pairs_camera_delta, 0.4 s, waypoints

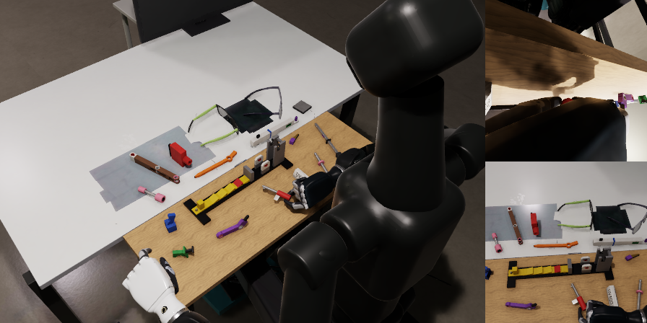R 122 105 1314, -76 31 58, -31 61 -73, 12, tips -30 91 168, -32 129 175, -33 99 117, -52 101 114, -69 103 109. L -191 207 1015, -14 -31 94, -73 -61 -31, 25, tips -7 88 173, -7 135 184, 6 98 122, 25 101 123, 44 103 122. Camera 1054, 0 -68 -74

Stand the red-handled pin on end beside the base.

R: position x=+1 y=+9 z=+7 rotation rx=-0.2 ry=+0.3 rz=+0.1 grip=-12 thumb thumb_x=+0 thumb_y=+0 thumb_z=+0 index index_x=+0 index_y=+0 index_z=+0 | L: position x=+0 y=+0 z=+0 rotation rx=-0.2 ry=+0.2 rz=-0.1 grip=+4 thumb thumb_x=+0 thumb_y=+1 thumb_z=+0 index index_x=+0 index_y=-1 index_z=+0
